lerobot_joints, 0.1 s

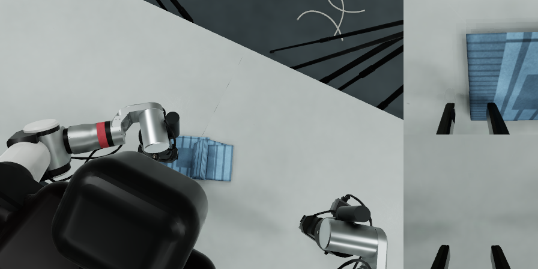R joints -7 -54 -6 -111 -54 90 -65, 241 -396 123, 16 -2 -99, -9 -100 1, 50. L joints -43 30 -42 -91 42 90 17, 236 111 28, 1 -1 -100, 38 -92 1, 33. Camera 156 -86 1131, 19 10 -98, 45 -89 0
{"right_j1.pos": -6.8, "right_j2.pos": -54.5, "right_j3.pos": -6.0, "right_j4.pos": -110.9, "right_j5.pos": -53.5, "right_j6.pos": 90.0, "right_j7.pos": -65.3, "right_grip.pos": 100, "left_j1.pos": -42.8, "left_j2.pos": 29.7, "left_j3.pos": -42.3, "left_j4.pos": -91.3, "left_j5.pos": 41.7, "left_j6.pos": 90.2, "left_j7.pos": 16.7, "left_grip.pos": 66}

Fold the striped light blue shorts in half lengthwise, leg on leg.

{"right_j1.pos": -6.8, "right_j2.pos": -54.5, "right_j3.pos": -6.0, "right_j4.pos": -110.9, "right_j5.pos": -53.5, "right_j6.pos": 90.0, "right_j7.pos": -65.3, "right_grip.pos": 100, "left_j1.pos": -42.9, "left_j2.pos": 29.3, "left_j3.pos": -42.5, "left_j4.pos": -90.5, "left_j5.pos": 41.5, "left_j6.pos": 89.7, "left_j7.pos": 16.9, "left_grip.pos": 0}
